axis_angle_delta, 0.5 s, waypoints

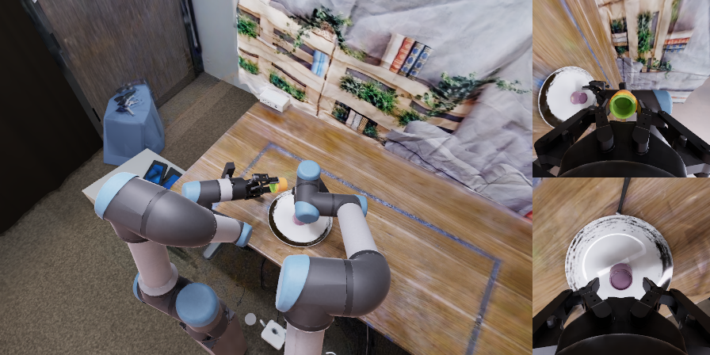R 511 183 62, 0 0 -100, -54 -84 0, 85. L 444 282 261, 75 -59 -28, 17 -25 95, 52. Camera -93 -58 1262, 46 31 -83, 56 -83 0

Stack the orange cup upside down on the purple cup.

right position: -0.6 1.4 5.4; rotation: 0.63 0.78 0.00 31.8; gripper: 8.5
left position: -0.8 -0.1 0.2; rotation: -0.01 -0.89 -0.45 2.2; gripper: 1.2
